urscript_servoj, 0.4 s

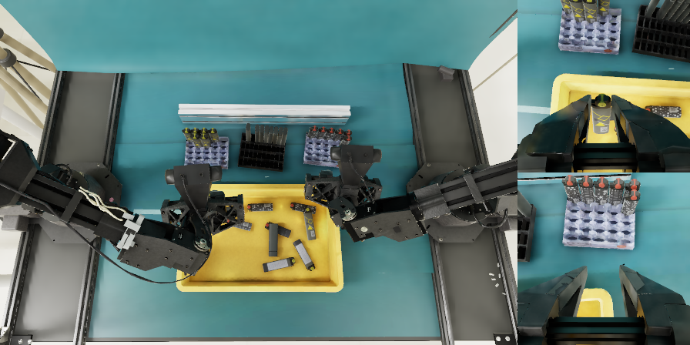R joints 16 5 30 -39 77 126, 48 -164 115, 68 -7 -73, -7 -100 2, 31. L joints -22 8 15 -144 -87 55, -9 125 154, 64 4 -77, 7 -100 1, 19. Camera -158 24 806, 29 -1 -96, 0 -100 1
servoj([0.2737, 0.0881, 0.5187, -0.6865, 1.3454, 2.1948]) # right
rq_move(142) # right
servoj([-0.3851, 0.1483, 0.2617, -2.5159, -1.5250, 0.9604]) # left
rq_move(185) # left

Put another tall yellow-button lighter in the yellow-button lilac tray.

rq_move(137) # right
servoj([-0.3381, 0.1082, 0.3245, -2.4070, -1.4927, 1.0219]) # left
rq_move(239) # left
